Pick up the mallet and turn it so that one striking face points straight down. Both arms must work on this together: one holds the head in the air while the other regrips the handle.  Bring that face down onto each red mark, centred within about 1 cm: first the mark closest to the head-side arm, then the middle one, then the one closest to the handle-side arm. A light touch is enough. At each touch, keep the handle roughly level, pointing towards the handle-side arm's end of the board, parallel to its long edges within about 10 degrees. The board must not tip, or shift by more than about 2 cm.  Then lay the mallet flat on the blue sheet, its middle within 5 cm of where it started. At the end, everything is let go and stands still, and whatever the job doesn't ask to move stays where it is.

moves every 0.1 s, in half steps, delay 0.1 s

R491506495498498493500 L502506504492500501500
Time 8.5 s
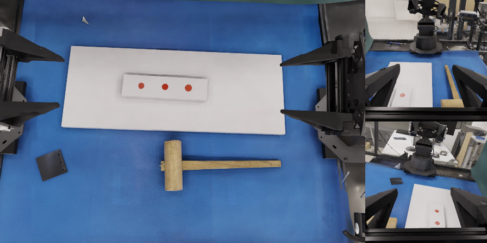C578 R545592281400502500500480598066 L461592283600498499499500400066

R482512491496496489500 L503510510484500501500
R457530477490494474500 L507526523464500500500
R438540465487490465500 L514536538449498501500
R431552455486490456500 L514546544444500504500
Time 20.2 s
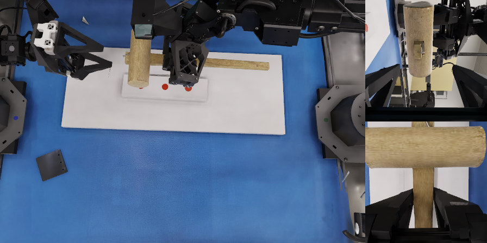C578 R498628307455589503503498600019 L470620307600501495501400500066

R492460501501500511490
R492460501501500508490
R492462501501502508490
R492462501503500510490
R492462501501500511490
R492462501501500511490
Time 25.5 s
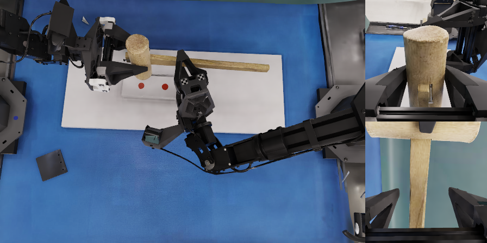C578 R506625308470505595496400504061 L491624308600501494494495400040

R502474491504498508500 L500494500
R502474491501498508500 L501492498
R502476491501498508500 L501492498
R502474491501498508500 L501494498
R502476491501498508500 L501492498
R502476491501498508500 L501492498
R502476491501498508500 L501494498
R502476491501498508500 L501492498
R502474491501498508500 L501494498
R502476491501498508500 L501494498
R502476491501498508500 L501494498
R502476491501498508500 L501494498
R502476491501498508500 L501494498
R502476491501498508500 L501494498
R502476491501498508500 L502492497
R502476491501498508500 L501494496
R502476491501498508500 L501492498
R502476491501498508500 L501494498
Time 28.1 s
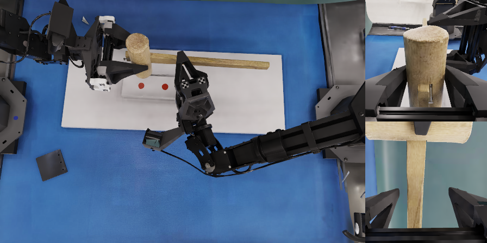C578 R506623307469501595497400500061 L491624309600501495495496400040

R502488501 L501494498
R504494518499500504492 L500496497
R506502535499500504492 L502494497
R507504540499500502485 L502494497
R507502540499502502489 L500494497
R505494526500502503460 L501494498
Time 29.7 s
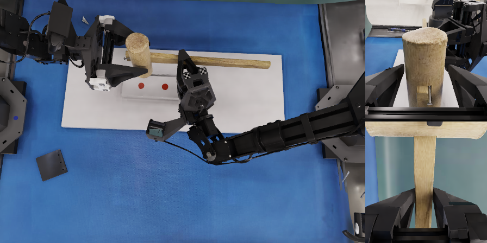C578 R507626312468502595497400501018 L491623308600499494494497400055

R502488507
R502490507
R501496506500500500490 L488500499500500500511
R500502503 L474498500500500500511
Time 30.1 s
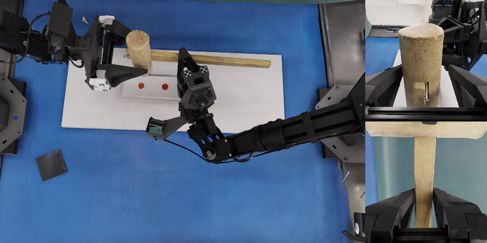C578 R507625313469502595499400501018 L491623308600499494494497400057

R494514498501496496490 L436494504500500507506
R489526494500494493490 L404492507499500512500
R481536488500494490490 L403486508500498520500
R475546483500494487490 L415484505499498527500
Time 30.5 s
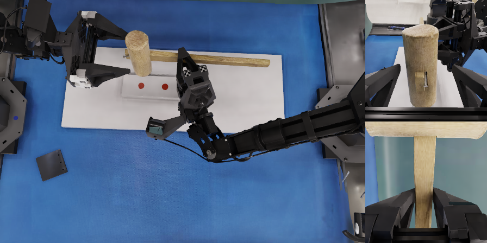C578 R506626313467502595498400502018 L480621309600502493493498400065

R473538482500494490490 L443488499500500526500
R477530484500494493490 L463496499501500521500
R484520485501496496490 L481506498499500514500
R487514487 L491510498498500509500
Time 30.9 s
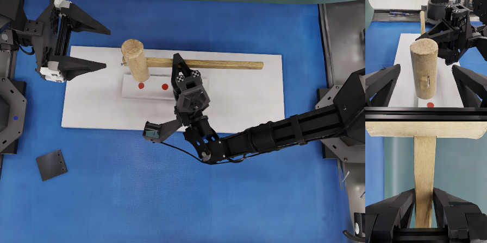C578 R504631312466504594494400502018 L471617309599514493493498400065

R490512487 L496510502
R490508487 L498510503
R490508487 L498508506
R491510488 L498506506
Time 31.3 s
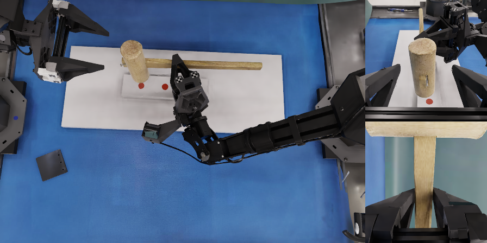C578 R504631312466504594494400502018 L471617309598516492492499400065

R491510488 L498506506
R491510488 L499508504
R491510488 L498508506
R491508488 L498508506
R491510488 L499508504
R491508488 L499508504
R491510488 L499508504
R491510488 L499508504
R491510488 L499508504
R493506490 L499508504
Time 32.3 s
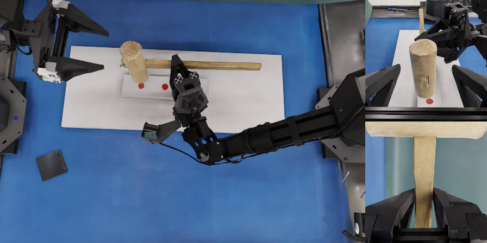C578 R503632311466504594493400502018 L471617309598516492493499400065

R496504492 L498506503
R498500496 L499508504
L499508504
L499508504
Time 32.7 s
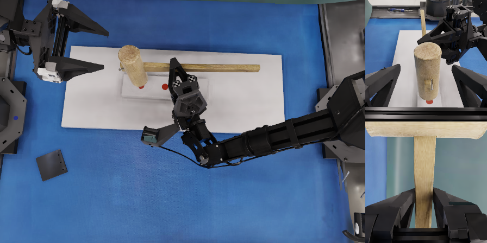C578 R503632310465504594492400501018 L471617309598516492493499400065

L499506504
L499508504
L499508504
L499508504
L499506504
R500506500 L499506504
R500512500500498497490 L499508504
R499512502 L499508504
R500516500 L499508504
R502520501500500497490 L499508504
R502516501 L499508504
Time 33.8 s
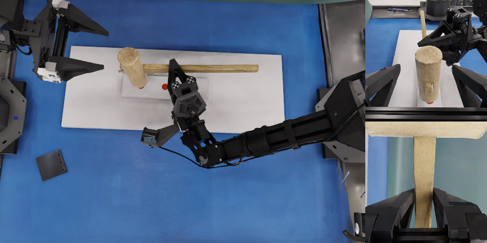C578 R502634310464504593491400501018 L470617309598516492493499400065

R500516503498500499490 L499508504
R500520500498498499490 L499508504
R500516500 L499508504
R500516500498500499490 L499506504
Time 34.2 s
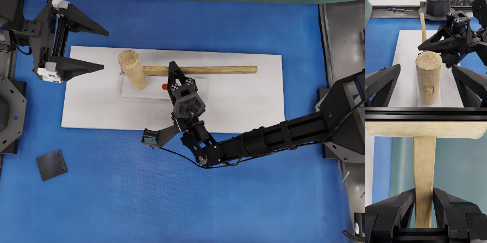C578 R502636310464505593490401501018 L470617309598516492493499400065

R502520501 L499508504
R502516501498500499490 L499508504
R502518501 L499506504
R502518501 L499508504
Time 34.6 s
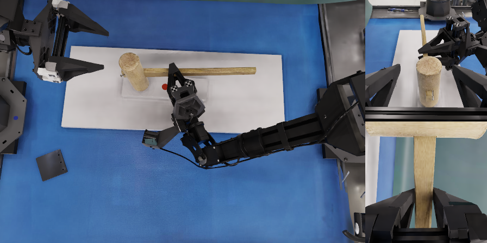C578 R502639310464505593489401501018 L470617309598516492493499400065

R502518501 L499508504
R502516501 L499508504
R500516503 L499508504
R499518502 L499508504
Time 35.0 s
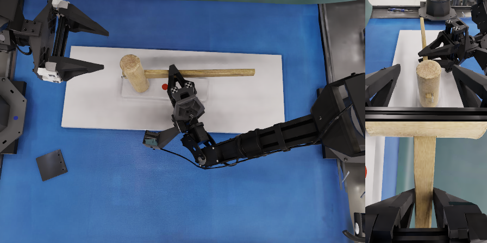C578 R502641310464505593489401501018 L470617309598516492493499400065

R500500500 L499508504
R500500500500500500490 L499508504
L499508504
L499506504
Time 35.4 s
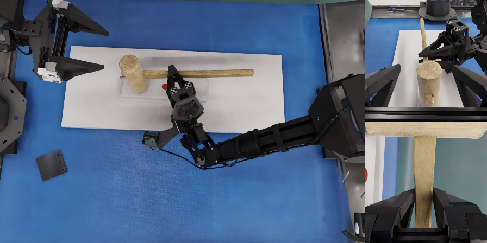C578 R502641310463505593490401501018 L470617309598516492493499400065

R503484500 L499508504
R507464500 L499508504
R535456497 L499508504
R564452496 L499506504
R556466493 L499506504
R562482492 L499508504
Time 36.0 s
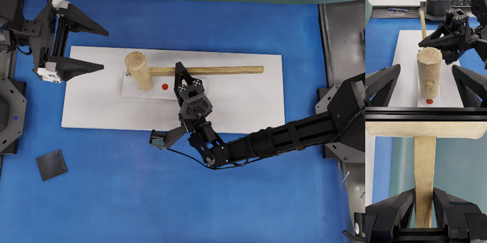C578 R507636309463505593489401501018 L470617309598516492493499400065

R575496495 L499508504
R561498496 L499508504
R537504498 L499508504
R522512501 L499508504
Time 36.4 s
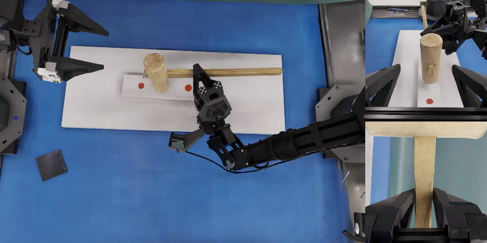C578 R516635308463505593490401501018 L470617309598516492493499400065

R515518504500502497490 L499508504
R510524503 L499508504
R510528503 L499508504
R509530502 L499508504
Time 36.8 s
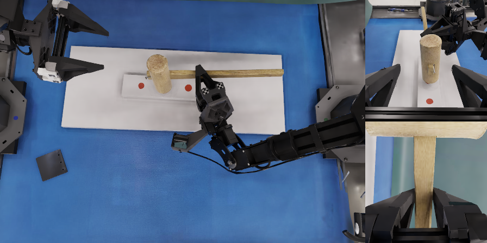C578 R517637308463505593490401501018 L470617309598516492493499400065

R509528502 L499508504
R507528500 L499508504
R506524502 L499508504
R506524502 L499508504
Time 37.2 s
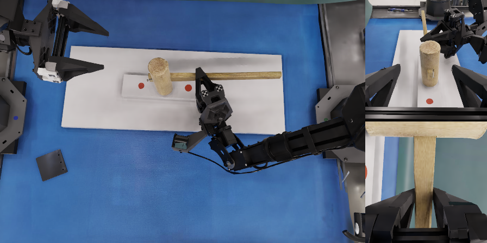C578 R517640308463505593489401501018 L470617309598516492493499400065

R506524502 L499508504
R500500500500500500490 L499508504
R500500500 L499508504
L499506504
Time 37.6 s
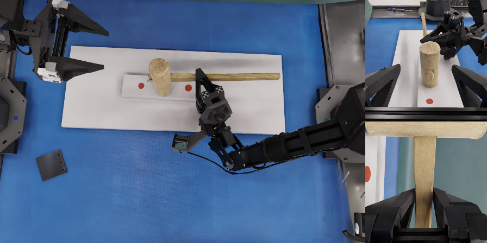C578 R517641308463504593491400501018 L470617309598516492493499400065

L499508504
L499508504
R506484502 L499508504
R508464499 L499508504
R539454502 L499506504
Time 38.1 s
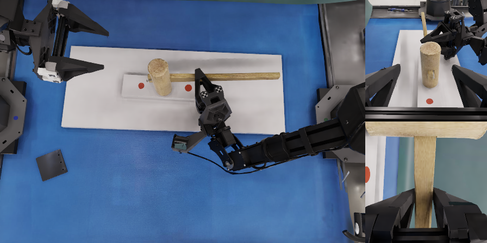C578 R517640308463505593490401501018 L471617309598516493493499400065

R564456502 L498508503
R557470501 L499506504
R564488502 L499506502
R578498504 L499506502
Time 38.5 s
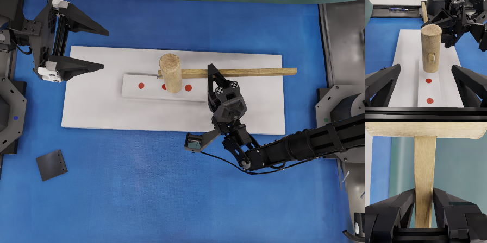C578 R524634308463505593490401501018 L470617309598517493493498400065

R563500503 L499506502
R539508502 L499504502
R523516503 L500504503
R516520505502502497490 L500506500
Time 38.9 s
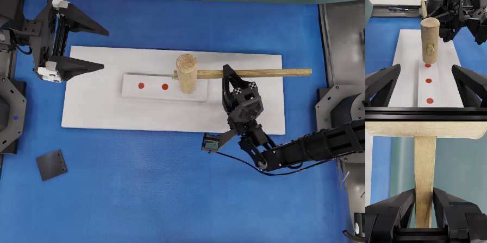C578 R532635308462505593491400502018 L470617309598517493493498400065

R512526504502502494490 L499506502
R510530503503502492490 L499504502
R510530503 L500506500
R508528503 L499506502
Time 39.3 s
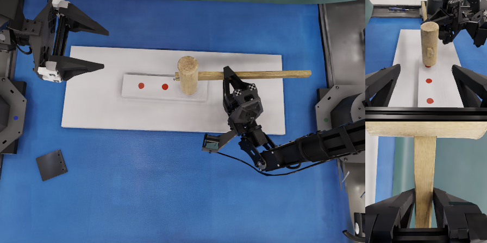C578 R533638308463505593489401501018 L470617309598516493493498400065

R508526503 L500504500
R506524502 L500506500
R504524501 L500506500
R504524501 L500506500
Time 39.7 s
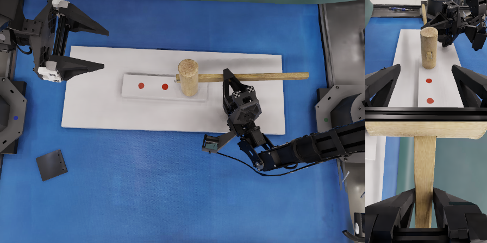C578 R533641308463505593489401501018 L470617309598517493493498400065

R500500500500500500490 L498504499
R500500500 L498504499
L500504500
L498504499
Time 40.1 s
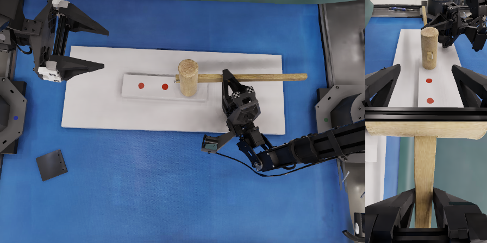C578 R533641308463505593490400501018 L470618309598517493494498400065

L500504500
R502496497492500501490
R500488493484500501490 L498504499
R498474473463500502490 L498504499
R496462459446500504490
